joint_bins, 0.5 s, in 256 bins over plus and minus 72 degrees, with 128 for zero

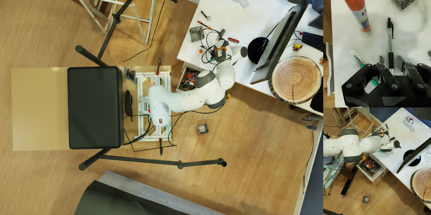R joints 7 52 30 -106 -3 139 62, 412 394 15, -39 19 -90, 48 87 -2, 37. Camera 49 -12 1982, -2 0 -100, 100 -3 -2

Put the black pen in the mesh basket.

128 128 128 128 128 128 128 107
